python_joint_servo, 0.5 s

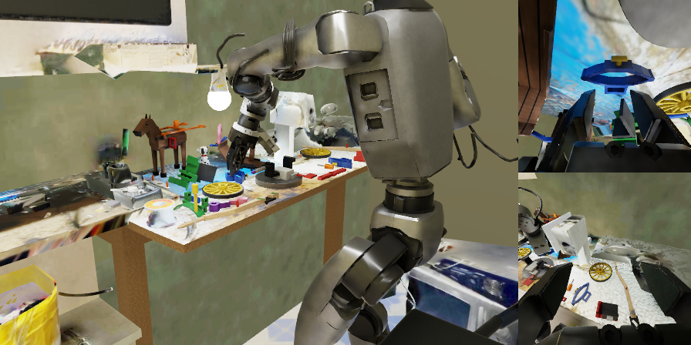R joints 13 -15 -72 -40 25 47 79, 164 -276 203, 90 36 -26, 37 -93 -3, 82. L joints -85 30 -99 13 15 38 -66, 320 87 26, 23 29 -93, -80 60 -1, 43. Camera -363 749 302, 64 -71 -29, -74 -67 0
right.servo_j([0.225, -0.256, -1.256, -0.692, 0.429, 0.813, 1.379])
right.gripper.move(0.082)
left.servo_j([-1.489, 0.526, -1.733, 0.222, 0.265, 0.664, -1.159])
left.gripper.move(0.043)

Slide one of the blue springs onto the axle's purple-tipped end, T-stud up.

left.servo_j([-1.460, 0.517, -1.747, 0.252, 0.272, 0.652, -1.134])
